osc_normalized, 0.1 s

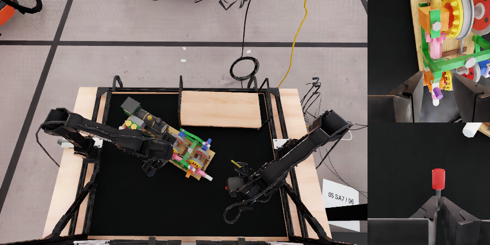R -163 -189 91, 1 39 -92, 100 2 2, 3. L -47 81 146, 11 -42 -90, 77 -54 35, 26. Camera -297 6 1043, 41 1 -91, 1 -100 -1

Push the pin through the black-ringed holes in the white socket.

[0.007, 0.030, 0.012, 0.028, -0.002, -0.005, 1.00, -0.020, -0.018, 0.011, -0.022, -0.001, -0.005, 0.37]
